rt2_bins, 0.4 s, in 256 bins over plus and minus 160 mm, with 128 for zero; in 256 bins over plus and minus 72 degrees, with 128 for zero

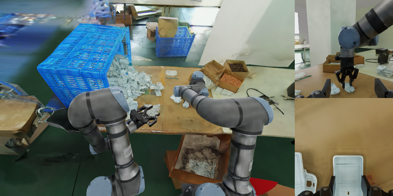R 686 -278 19, -1 1 -100, -43 -90 0, 43. L 450 4 223, 64 -77 0, -77 -64 0, 71. Camera -61 47 982, 63 1 -78, 5 -100 2

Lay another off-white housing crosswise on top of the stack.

0 109 75 177 127 128 116 246 128 128 128 128 128 128 51
